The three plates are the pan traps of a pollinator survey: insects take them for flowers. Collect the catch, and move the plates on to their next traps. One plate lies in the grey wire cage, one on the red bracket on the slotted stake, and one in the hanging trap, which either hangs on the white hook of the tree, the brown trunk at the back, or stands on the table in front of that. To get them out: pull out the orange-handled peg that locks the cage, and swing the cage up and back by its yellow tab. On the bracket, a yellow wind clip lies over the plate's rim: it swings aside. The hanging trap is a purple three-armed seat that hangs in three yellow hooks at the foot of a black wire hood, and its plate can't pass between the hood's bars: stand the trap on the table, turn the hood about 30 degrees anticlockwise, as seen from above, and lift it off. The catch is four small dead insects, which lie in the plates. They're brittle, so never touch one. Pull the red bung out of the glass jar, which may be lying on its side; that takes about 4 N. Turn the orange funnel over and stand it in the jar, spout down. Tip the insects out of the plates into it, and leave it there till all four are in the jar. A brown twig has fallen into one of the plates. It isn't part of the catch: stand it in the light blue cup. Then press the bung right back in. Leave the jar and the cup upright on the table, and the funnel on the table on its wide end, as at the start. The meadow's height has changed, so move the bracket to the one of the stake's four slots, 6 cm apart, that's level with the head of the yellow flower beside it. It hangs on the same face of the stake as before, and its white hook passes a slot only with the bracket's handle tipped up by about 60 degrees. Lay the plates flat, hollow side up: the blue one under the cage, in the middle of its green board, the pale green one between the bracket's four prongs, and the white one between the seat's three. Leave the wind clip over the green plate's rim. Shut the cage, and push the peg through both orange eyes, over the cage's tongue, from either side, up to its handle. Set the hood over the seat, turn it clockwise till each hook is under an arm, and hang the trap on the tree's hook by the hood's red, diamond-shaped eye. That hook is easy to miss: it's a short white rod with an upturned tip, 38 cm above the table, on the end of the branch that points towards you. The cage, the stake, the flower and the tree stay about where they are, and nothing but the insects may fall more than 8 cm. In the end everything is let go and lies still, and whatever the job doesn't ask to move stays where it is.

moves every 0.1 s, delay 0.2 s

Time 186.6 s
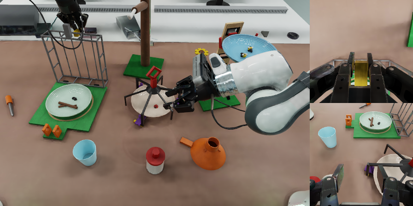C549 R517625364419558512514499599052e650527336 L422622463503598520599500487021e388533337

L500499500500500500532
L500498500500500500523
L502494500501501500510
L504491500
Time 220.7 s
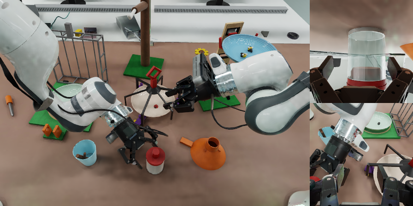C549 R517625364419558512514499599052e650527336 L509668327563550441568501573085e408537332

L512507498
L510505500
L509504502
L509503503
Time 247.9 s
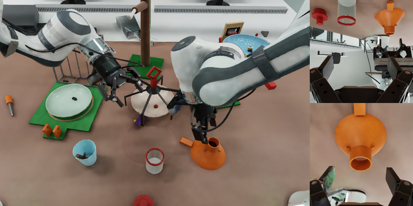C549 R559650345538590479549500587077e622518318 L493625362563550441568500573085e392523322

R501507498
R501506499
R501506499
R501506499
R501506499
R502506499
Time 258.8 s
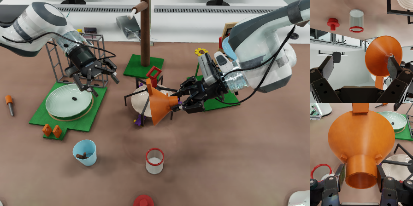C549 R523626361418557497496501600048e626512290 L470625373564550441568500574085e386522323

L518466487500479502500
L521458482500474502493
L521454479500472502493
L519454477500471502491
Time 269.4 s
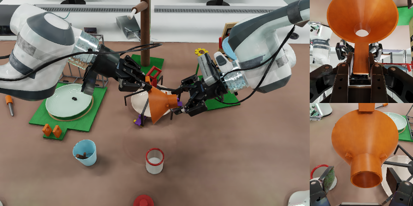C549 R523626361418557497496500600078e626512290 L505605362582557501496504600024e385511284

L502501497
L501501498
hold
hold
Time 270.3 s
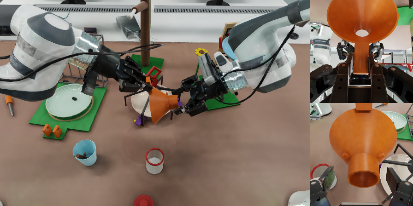C549 R523626361418558497496501600078e627512289 L505605362582557501497503600024e385511284

R534465504 L495506494519518501490
R533459509 L494508493520520501490
R523466507 L494507494515516501490
R518465511 L493507495514514501490
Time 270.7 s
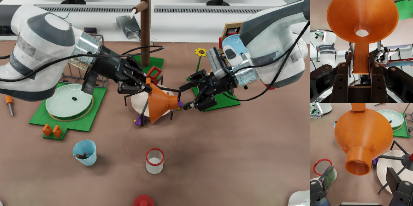C549 R529623363419559496496501600078e629511285 L505605361582558500506492600024e385511284

R515466515 L493506496514514501490
R514463521 L492506496515515500490
R514458527 L492506496515516500490
R513456530 L491506496516516500490
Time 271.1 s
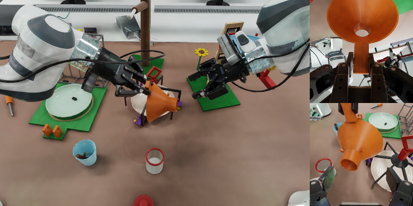C549 R537612368419559497497500600078e632512277 L505606359581559497520477595024e385511284

R512459528 L491506497515515500490
R510464524 L491506496517517500490
R509468520 L491506495519519500490
R505477513 L490506494520521500490
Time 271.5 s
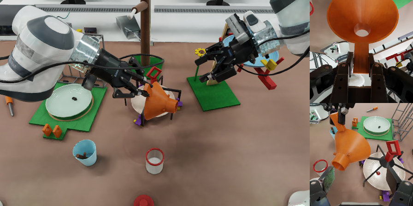C549 R541602377419559498497500600078e633512277 L504608358580559495532463587024e385511284

R502484507 L490507494521521500490
R499490503 L489507494521521499490
R499493501 L489507494521522499490
R499493501 L489507494521522499490
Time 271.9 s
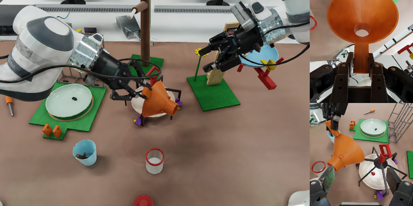C549 R543597380419558498498500600078e633512277 L504609356579561493545450574024e385511284

R499493501 L489506494521522499490
R499493501 L489506494522522499490
R499493501 L489506494521522498490
R499494502 L489506494521522498490
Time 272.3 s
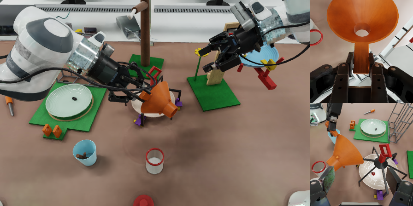C549 R543597380419558498498500600078e633512277 L502611354578562490558436550024e385511285

R499496502 L488506493521523498490
R499498501 L488506493521523498490
L489506493521523498490
L489506493520523497490
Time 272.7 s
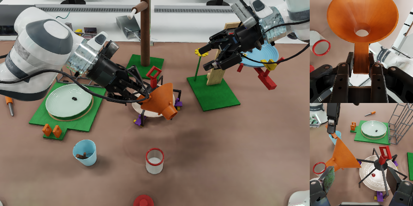C549 R543595381418557497497500600078e633512277 L501612353576563487564427524024e385511285

L489506493520523497490
L489506493520523497490
L489506494520522497490
L489506494520523497490
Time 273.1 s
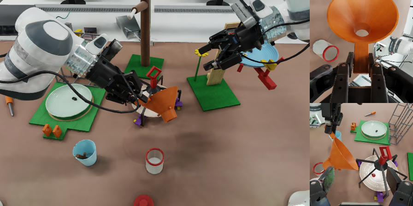C549 R543595380418557497497500600078e633512277 L500614351575564484564424495024e385511285

L489506493520523496490
L489506493520523496490
L489506493520523496490
L489506492519523496490
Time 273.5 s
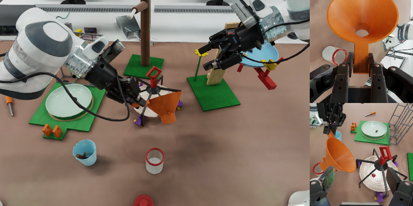C549 R543595380418557497497500600078e633512277 L498615349573565482559425468024e384511285

L489506492519524496490
L489506492519524496490
L489506492519524495490
L490506492519524495490
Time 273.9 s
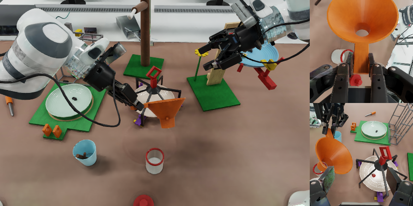C549 R543595380418557497497500600078e633512277 L497617348572567479547432444024e384511285

L490507492519524495490
L490507492518524495490
L490507492518524494490
L490507493518524494490
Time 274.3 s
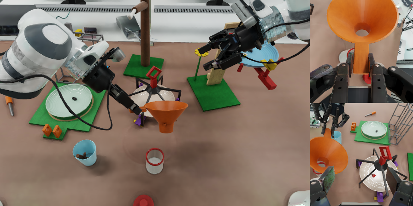C549 R543595380418557497497500600078e633512277 L496618346570568477530443423024e384511285

L490507493518524494490
L490507493518524494490
L490507492517524494490
L490508492517524494490
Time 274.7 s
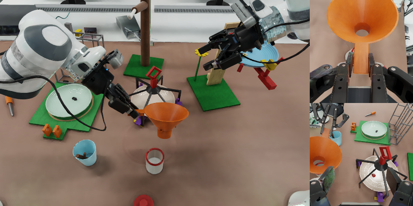C549 R543595381418557497497500600078e633512277 L494620344568568474509457410024e384511285

L490508492517524494490
L490508492517524493490
L490508492517524493490
L490510493517525493490
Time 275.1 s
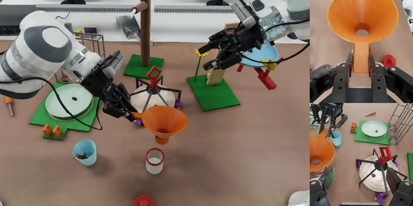C549 R543595381418557497496500600078e632512277 L493621342566569472487473404024e384511285

L490513493517525493490
L492519494513521495490
L493524495509516496490
L494526497506512497490
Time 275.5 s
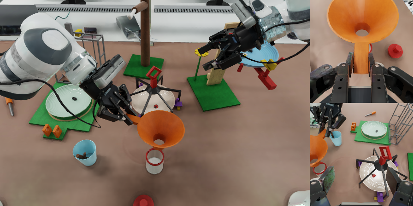C549 R543595381418557497496500600078e632512277 L491623340565570470466491406024e384511286

L495524499505509498490
L497521501504506498490
L498517502503504499490
L499515502502503499490
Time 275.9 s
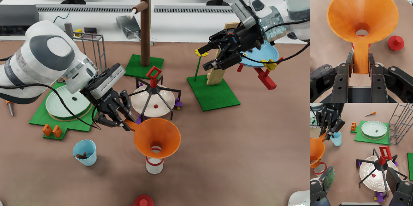C549 R543595381418557497496500600078e632512277 L490629339563571467456497410024e386512289

L499514502502503498490
L500514502502502498490
L500514502502502498490
L501511502502501498490
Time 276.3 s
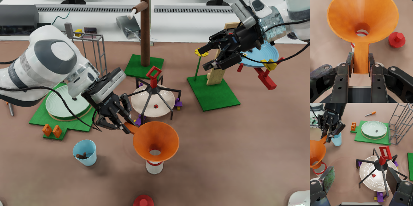C549 R543595381418557497496500600078e632512277 L490632338562571467455498411024e387512291

L501508502502501498490
L502505502502501498490
L502504502501501497490
L501503502501501497490
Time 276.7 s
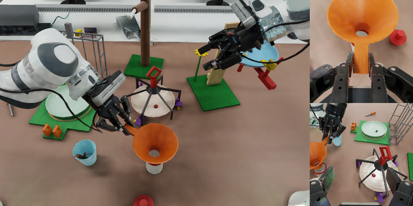C549 R543595381418557497496500600078e632512277 L489635339561572467454498411024e387512293

L501503502501501497490
L501503502501501497490
L501503502501501497490
L501503502501501497490
L501503501
L501503500
hold
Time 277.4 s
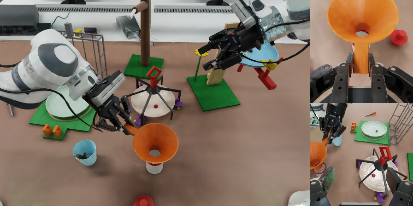C549 R543595381418557497496500600078e632512277 L490635339562571467454499411024e388512293

hold
hold
hold
hold
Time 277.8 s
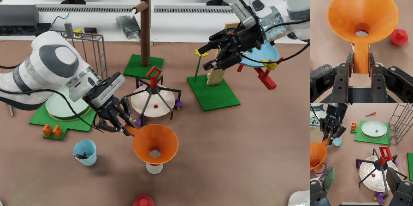C549 R543595381418557497496500600078e632512277 L490636339563570466453499412024e388513294

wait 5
L500503501500499500490
L500507501500498500490
L499512500
L498518499
L498521498
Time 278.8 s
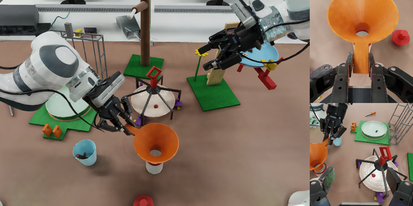C549 R543595381418557497496500600078e632512277 L490636339563570468455500411024e388513294

L498522498
L499517498
L500515498
L500513498
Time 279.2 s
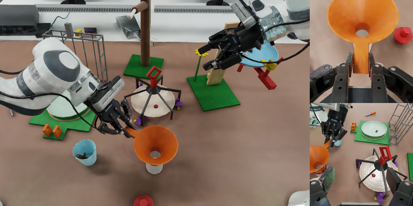C549 R543595381418557497496500600078e632512277 L490640339564570468455500411024e390513297

L501512499
L501509499
L501510499
L502510499
